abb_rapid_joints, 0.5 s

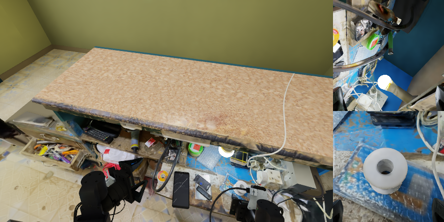R joints -20 25 6 -22 6 4, 193 -320 38, 66 -35 -66, -46 -89 2, 88. L joints -11 81 43 10 40 -97, 359 52 165, 53 -76 -38, 57 -1 82, 92. Camera 128 22 733, 65 -18 -74, -27 -96 0
T_ROB_R: MoveAbsJ [-20.5,25.1,5.9,-22.5,5.8,3.8], vmax, fine, tool0;
T_ROB_R: g_MoveTo 87.7;
T_ROB_L: MoveAbsJ [-10.7,81.4,42.6,9.5,40.2,-97.4], vmax, fine, tool0;
T_ROB_L: g_MoveTo 91.9;

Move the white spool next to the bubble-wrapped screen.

T_ROB_R: MoveAbsJ [-25.3,24.7,5.8,-21.6,-0.4,-0.2], vmax, fine, tool0;
T_ROB_R: g_MoveTo 88.5;
T_ROB_L: g_MoveTo 92.3;
